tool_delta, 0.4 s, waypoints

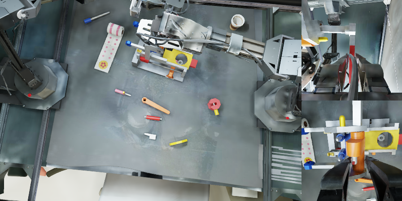R 40 723 326, 2 97 25, 94 7 -32, 23. L 64 668 439, 95 0 -31, 31 -3 95, 9. Camera 919, 1 98 19, 100 -1 0

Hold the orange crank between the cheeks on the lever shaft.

R501498497501500500496 L504502495500491497491
